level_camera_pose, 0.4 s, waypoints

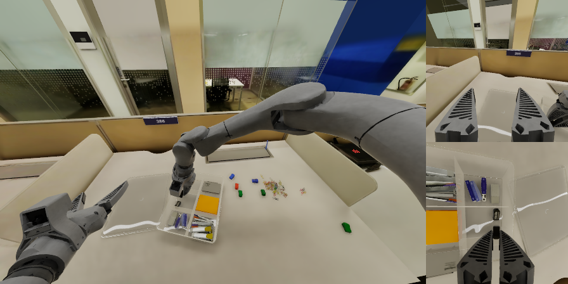R -162 591 325, -21 98 4, -96 -21 19, 18. L -385 397 228, -33 39 86, 93 0 36, 119. Base. Camera 631, 0 62 78, 100 0 0
R460648331479598504404479519018 L404599307467539586593500536119 B500500500

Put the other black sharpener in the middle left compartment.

R459651331479598504404479519007 B499500499
